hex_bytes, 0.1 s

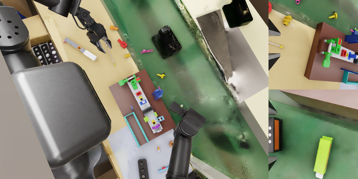R 314 953 -32, 20 97 -17, 65 0 76, 77. L -151 822 374, 42 79 -44, -72 0 -69, 33. Camera 973, 0 98 18, 100 0 0

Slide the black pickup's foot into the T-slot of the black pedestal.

8008008007FC7FA80284C800800800800800800B27
